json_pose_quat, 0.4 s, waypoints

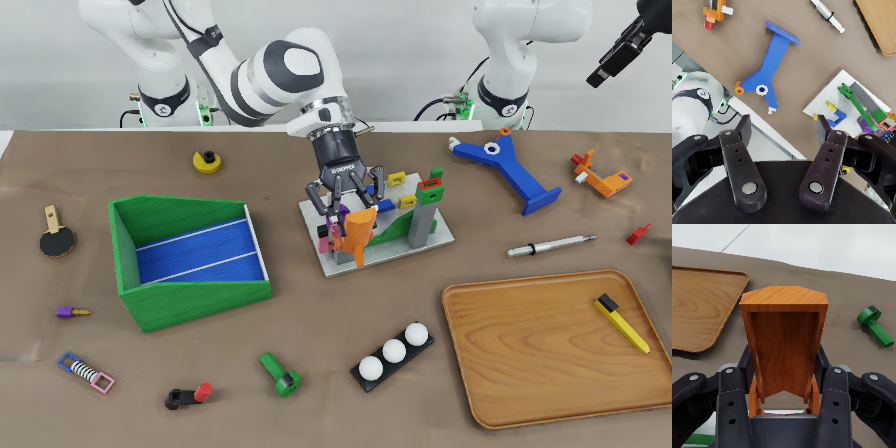R 513 22 156, 82 26 -51, 29 -96 -1, 50. L 333 421 341, -12 -28 -95, 80 -59 7, 64. Camera 1030 -45 896, -58 3 -82, 2 100 2
{"right": {"position": [0.513, 0.022, 0.156], "rotation": [0.078, -0.860, -0.127, -0.488], "gripper": 0.050}, "left": {"position": [0.333, 0.421, 0.341], "rotation": [0.099, 0.885, 0.440, -0.115], "gripper": 0.064}}

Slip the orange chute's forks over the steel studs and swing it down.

{"right": {"position": [0.544, 0.031, 0.134], "rotation": [0.054, -0.934, -0.137, -0.325], "gripper": 0.010}, "left": {"gripper": 0.065}}
